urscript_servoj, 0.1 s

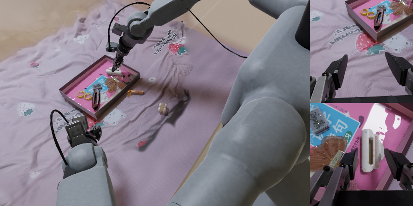R joints 28 70 -97 62 114 -30 9, 696 -82 47, 41 17 -90, 50 -86 7, 46. L joints -45 -5 110 -114 -77 8 -1, 479 281 139, 64 -37 -67, -50 -86 0, 60. Camera 18 476 858, 37 -49 -79, -79 -61 0
servoj([0.4881, 1.2245, -1.6888, 1.0769, 1.9924, -0.5154, 0.1506]) # right
rq_move(138) # right
servoj([-0.7900, -0.0906, 1.9270, -1.9945, -1.3434, 0.1468, -0.0202]) # left
rq_move(104) # left

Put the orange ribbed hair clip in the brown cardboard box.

servoj([0.5521, 1.1566, -1.6756, 1.2678, 2.0544, -0.5328, 0.2529]) # right
rq_move(137) # right
rq_move(102) # left
